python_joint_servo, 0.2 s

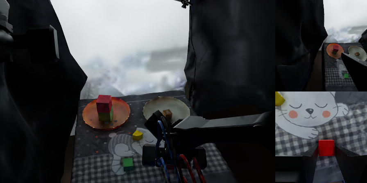R joints 34 100 58 -33 14 44, 311 -95 21, 34 -7 -94, -21 -98 -1, 32. L joints 1 84 120 -73 1 1, 347 255 425, 81 0 -59, 0 -100 0, 72. Camera -69 73 624, 78 -12 -61, -15 -99 0
right.servo_j([0.588, 1.744, 1.004, -0.576, 0.247, 0.770])
right.gripper.move(0.032)
left.servo_j([0.020, 1.468, 2.103, -1.268, 0.015, 0.014])
left.gripper.move(0.072)

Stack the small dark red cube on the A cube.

right.servo_j([0.585, 1.744, 1.006, -0.578, 0.244, 0.769])
right.gripper.move(0.020)
